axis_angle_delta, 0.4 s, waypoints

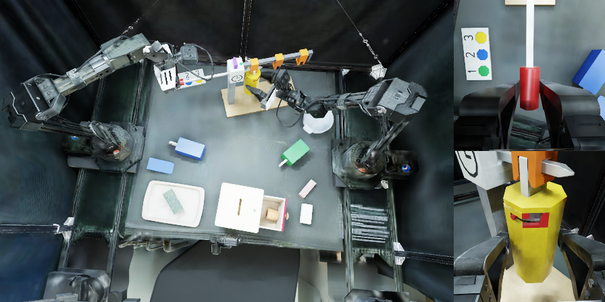R 255 -38 158, 48 87 -13, 88 -48 2, 52. L 184 221 237, 7 -25 -97, -96 -28 0, 18. Camera -275 21 1054, 27 2 -96, 7 -100 0

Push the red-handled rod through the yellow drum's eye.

right position: -0.1 0.1 0.2; rotation: 0.98 -0.12 -0.19 0.3; gripper: 1.1
left position: 0.4 -1.0 0.0; rotation: -0.14 -0.92 0.35 0.3; gripper: 0.0
